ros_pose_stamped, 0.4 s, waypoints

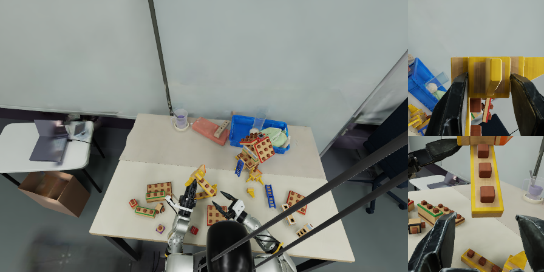R 266 0 199, 64 77 2, 76 -64 12, 50. L 301 108 264, 91 -22 34, -41 -37 84, 31. Camera -103 78 1016, 66 -1 -75, 2 -100 3
right_pose: {position: {x: 0.2657, y: 0.0001, z: 0.1991}, orientation: {x: -0.615, y: -0.333, z: -0.664, w: 0.264}}
right_gripper: {position: 0.0498}
left_pose: {position: {x: 0.3008, y: 0.1078, z: 0.2639}, orientation: {x: 0.521, y: 0.238, z: 0.643, w: 0.509}}
left_gripper: {position: 0.0306}

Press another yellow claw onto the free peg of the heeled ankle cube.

right_pose: {position: {x: 0.2905, y: 0.0285, z: 0.2085}, orientation: {x: -0.603, y: -0.341, z: -0.667, w: 0.273}}
left_pose: {position: {x: 0.3008, y: 0.1076, z: 0.2641}, orientation: {x: 0.521, y: 0.238, z: 0.643, w: 0.509}}
left_gripper: {position: 0.0000}
